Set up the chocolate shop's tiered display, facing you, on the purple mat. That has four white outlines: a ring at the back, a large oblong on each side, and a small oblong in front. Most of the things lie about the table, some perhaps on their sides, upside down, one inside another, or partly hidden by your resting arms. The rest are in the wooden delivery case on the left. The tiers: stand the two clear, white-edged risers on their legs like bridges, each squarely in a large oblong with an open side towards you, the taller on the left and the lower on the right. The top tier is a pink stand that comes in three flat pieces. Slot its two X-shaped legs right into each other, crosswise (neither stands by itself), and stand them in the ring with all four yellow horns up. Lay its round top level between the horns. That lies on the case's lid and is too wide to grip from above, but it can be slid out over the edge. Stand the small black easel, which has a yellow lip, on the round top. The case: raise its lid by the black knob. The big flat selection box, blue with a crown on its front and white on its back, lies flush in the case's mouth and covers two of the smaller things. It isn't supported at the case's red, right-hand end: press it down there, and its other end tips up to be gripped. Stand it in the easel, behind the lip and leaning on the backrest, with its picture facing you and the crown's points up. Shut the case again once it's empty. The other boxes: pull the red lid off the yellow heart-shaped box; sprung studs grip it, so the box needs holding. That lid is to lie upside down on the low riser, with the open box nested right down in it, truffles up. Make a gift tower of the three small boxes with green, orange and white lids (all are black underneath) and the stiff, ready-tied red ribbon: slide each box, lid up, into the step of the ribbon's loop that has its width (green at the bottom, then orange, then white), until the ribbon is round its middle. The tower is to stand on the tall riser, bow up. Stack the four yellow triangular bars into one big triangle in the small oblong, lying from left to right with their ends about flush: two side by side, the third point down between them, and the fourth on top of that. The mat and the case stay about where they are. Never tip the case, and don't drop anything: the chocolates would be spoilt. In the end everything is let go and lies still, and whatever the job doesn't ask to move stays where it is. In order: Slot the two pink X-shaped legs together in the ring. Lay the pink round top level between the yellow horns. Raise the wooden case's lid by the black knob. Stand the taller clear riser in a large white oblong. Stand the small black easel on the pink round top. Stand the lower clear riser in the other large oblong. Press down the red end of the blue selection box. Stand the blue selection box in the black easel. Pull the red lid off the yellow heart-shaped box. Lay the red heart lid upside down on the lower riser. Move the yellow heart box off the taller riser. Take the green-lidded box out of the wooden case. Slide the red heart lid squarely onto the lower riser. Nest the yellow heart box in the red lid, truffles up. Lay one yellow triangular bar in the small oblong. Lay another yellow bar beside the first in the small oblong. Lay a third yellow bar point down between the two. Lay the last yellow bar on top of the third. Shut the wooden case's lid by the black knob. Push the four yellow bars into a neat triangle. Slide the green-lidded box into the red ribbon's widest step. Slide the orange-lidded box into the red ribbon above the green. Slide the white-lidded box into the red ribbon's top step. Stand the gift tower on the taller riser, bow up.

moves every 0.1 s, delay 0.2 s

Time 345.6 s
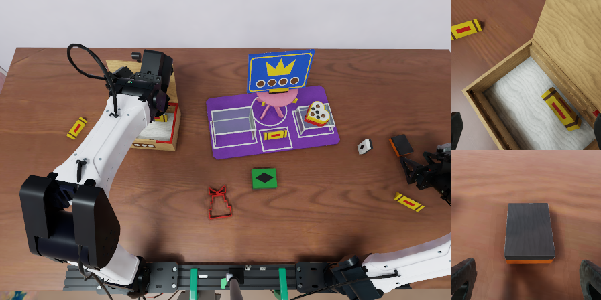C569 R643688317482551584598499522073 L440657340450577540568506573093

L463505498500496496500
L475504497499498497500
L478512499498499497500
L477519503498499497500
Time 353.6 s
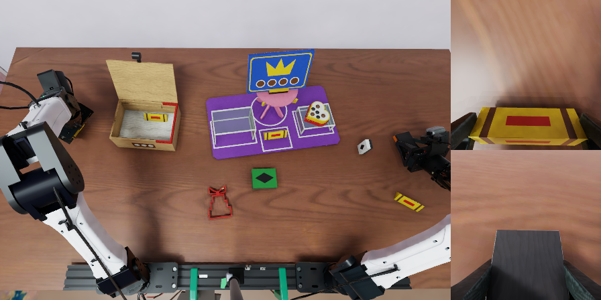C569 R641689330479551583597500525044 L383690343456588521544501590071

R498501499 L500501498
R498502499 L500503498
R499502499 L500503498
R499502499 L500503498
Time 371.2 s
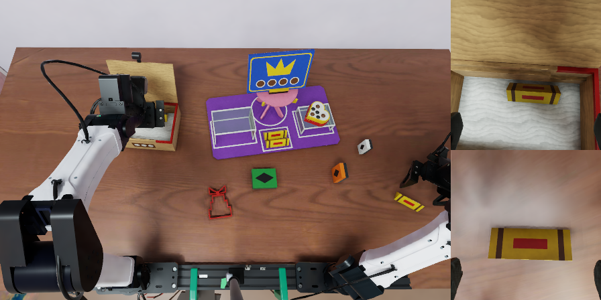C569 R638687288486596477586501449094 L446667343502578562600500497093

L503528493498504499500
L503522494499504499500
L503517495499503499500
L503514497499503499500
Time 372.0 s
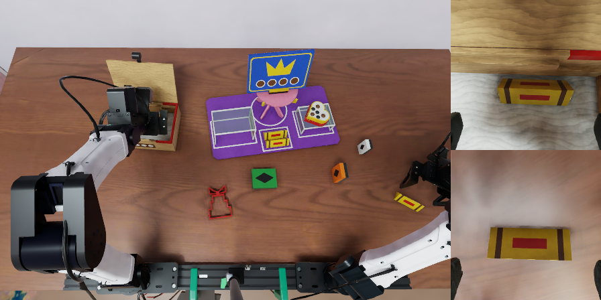C569 R638687288486596477586501450094 L446679344503579562600500494093

L503507500
L503504500
L503501499
L503500499
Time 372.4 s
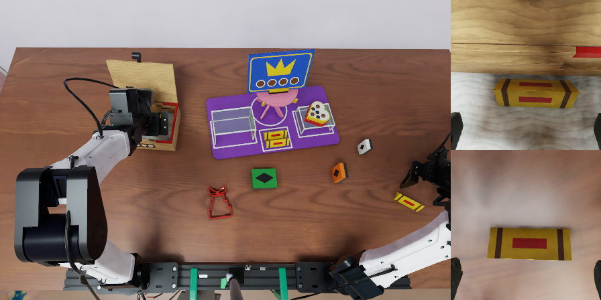C569 R638687288486596477586501450094 L446682344504579561600500494093

L503499499
L503499499
L503500498
L502501498
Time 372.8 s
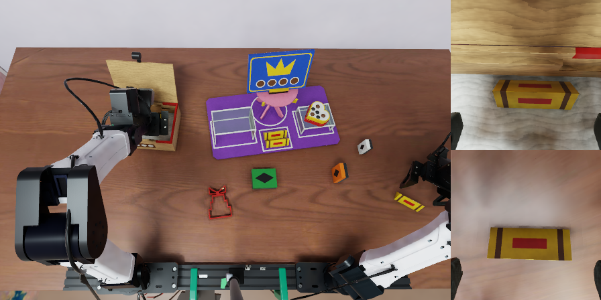C569 R638687288486596477586501450094 L446682345504579561600500493093

L501500498
hold
hold
hold
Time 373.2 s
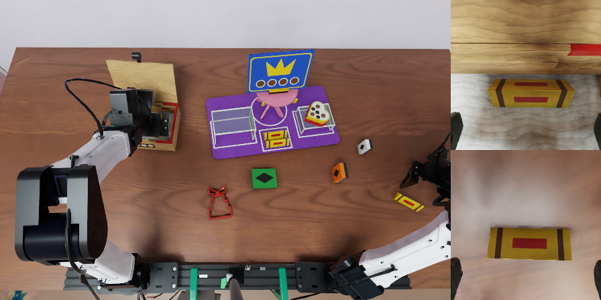C569 R638687288486596477586501450094 L447683344506579561600499492093

hold
L500498500
L500498500
L500498500
L500497501
L500497501
R501506500500501500500 L500502505
R502511499500502500500 L500507509
R500510498 L500508508
R498511497 L501514508
R498511498 L501515509
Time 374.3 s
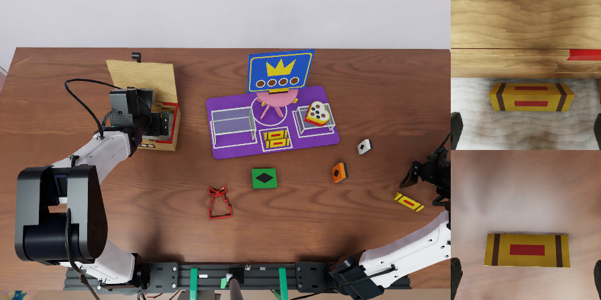C569 R639689288486597478586501449094 L447682345506578562600499491093

R498511498 L501514510
R497508497 L501509510
R498507498 L501506512
R499508498 L501506514
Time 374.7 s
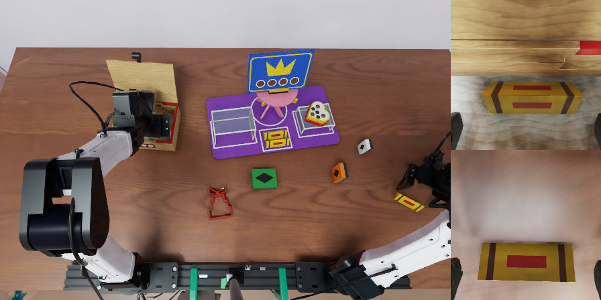C569 R639692287486596478586501449094 L446687346506579561600499491093

R499509498 L502506515
R498509497 L502507514
R498506498 L502505512
R498503499 L502503511
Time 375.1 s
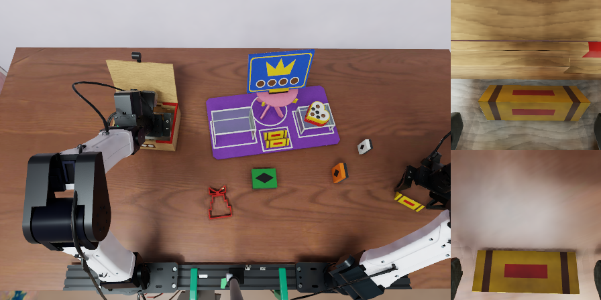C569 R639694287486597478586501449094 L446688347506579561600499491093

L502501510
L502501510
L502501510
L502501509
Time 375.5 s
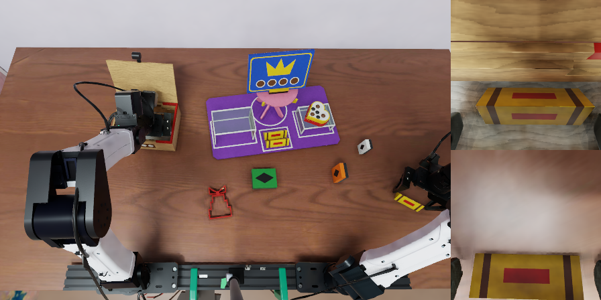C569 R638695286486596478586501449094 L446689347506579561600499492093

L502501506
L501501504
L500500502
hold
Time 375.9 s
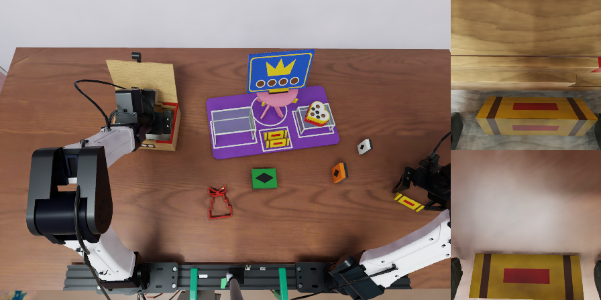C569 R638695286486596478586501448094 L446689349506579561600499491093

hold
hold
R500500500500501500460 L501500500500500500460
R500500500500500500460 L501500500500500500460
R500500500500500500460 L501500500500500500460
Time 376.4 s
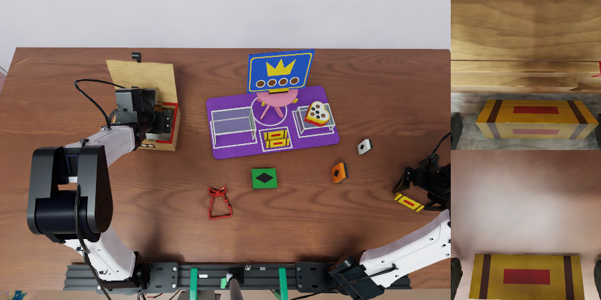C569 R638696286485596477585501448083 L446689350506579561600499492083

R500500500500500500460 L501500500500500500460
R500500500500500500460 L500500500500500500460
R500500500500500500460 L500500500500500500460
R500485500 L500494499
